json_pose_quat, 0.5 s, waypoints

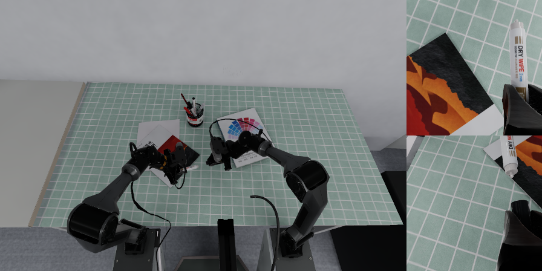R 276 10 116, -18 63 -75, 96 26 -1, 16. L 234 136 119, 13 -44 -89, -96 -29 1, 14. Camera -101 33 949, 52 1 -86, 2 -100 0
{"right": {"position": [0.276, 0.010, 0.116], "rotation": [0.282, -0.569, -0.744, -0.209], "gripper": 0.016}, "left": {"position": [0.234, 0.136, 0.119], "rotation": [0.144, 0.782, -0.577, 0.187], "gripper": 0.014}}

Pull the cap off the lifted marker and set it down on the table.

{"right": {"position": [0.284, 0.020, 0.070], "rotation": [0.272, -0.596, -0.724, -0.216], "gripper": 0.000}, "left": {"position": [0.279, 0.179, 0.084], "rotation": [0.138, 0.830, -0.497, 0.214], "gripper": 0.000}}
